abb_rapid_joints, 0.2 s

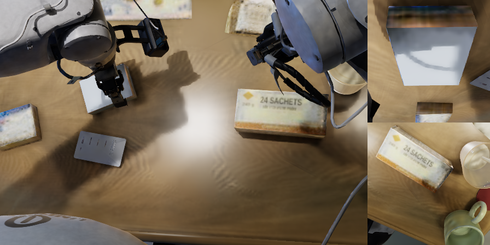R joints -28 -26 40 -125 -17 24 87, 380 -214 283, 30 17 -94, 50 -86 0, 120. L joints 10 -71 16 -75 16 -8 -72, 395 129 57, -6 15 -99, -93 -36 0, 103. Camera 146 -200 851, 19 22 -96, 4 -98 -21
T_ROB_R: MoveAbsJ [-28.2,-26.4,40.0,-125.1,-17.4,24.5,87.0], vmax, fine, tool0;
T_ROB_R: g_MoveTo 120.2;
T_ROB_L: MoveAbsJ [10.0,-70.9,16.0,-75.1,15.6,-8.1,-72.2], vmax, fine, tool0;
T_ROB_L: g_MoveTo 103.5;

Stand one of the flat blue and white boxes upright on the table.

T_ROB_L: MoveAbsJ [9.4,-71.7,17.9,-74.1,14.6,-8.4,-71.1], vmax, fine, tool0;
T_ROB_L: g_MoveTo 102.6;
